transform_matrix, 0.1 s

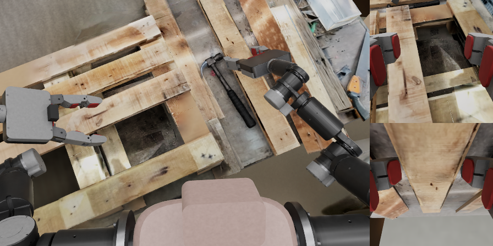R 683 -196 34, 59 22 -78, -32 95 3, 88. L 368 301 243, 10 -76 -64, -99 -12 -2, 106. Camera 34 49 1213, 31 -1 -95, -5 -100 -1
right matrix: -0.743 -0.317 0.589 0.683 -0.231 0.948 0.220 -0.196 -0.628 0.027 -0.778 0.034; gripper: 0.088
left matrix: 0.059 -0.993 0.103 0.368 -0.640 -0.117 -0.759 0.301 0.766 -0.021 -0.643 0.243; gripper: 0.106

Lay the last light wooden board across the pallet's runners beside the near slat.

right matrix: -0.732 -0.323 0.600 0.684 -0.234 0.946 0.224 -0.196 -0.640 0.024 -0.768 0.049; gripper: 0.038
